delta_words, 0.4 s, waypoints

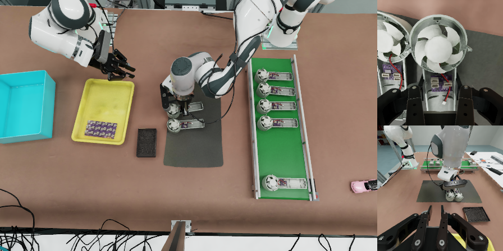R -228 802 502, 75 66 -3, -3 0 -100, 29. L -15 994 421, 0 100 -2, -15 2 99, 43. Camera 1039, 1 95 32, 100 -1 0

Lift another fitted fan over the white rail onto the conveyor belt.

R right 0 open 1 L right 52 up 105 near 16 tipaway 1 close 40
